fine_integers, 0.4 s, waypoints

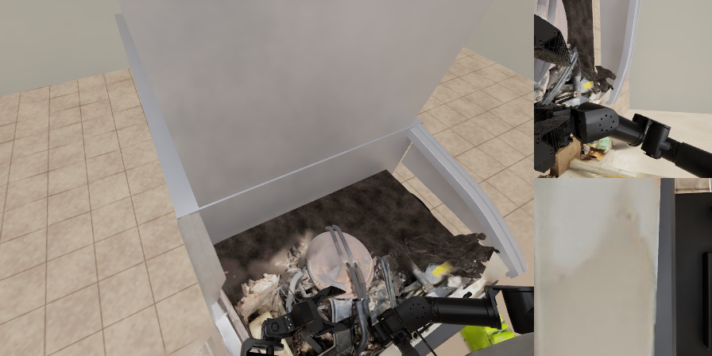R 189 -84 535, 0 -1 -100, 0 100 -1, 47. L 299 72 923, -14 -98 -17, -99 14 0, 59. Camera 243 372 1758, 56 -27 -78, -44 -90 0
18911,-8369,53511,-3,-31386,120,4730,29897,7205,92301,12245,-14059,10279,5946

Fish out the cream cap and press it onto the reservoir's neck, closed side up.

18884,-8484,53216,-37,-31385,74,4738,29896,7208,92271,12252,-14060,10276,6022
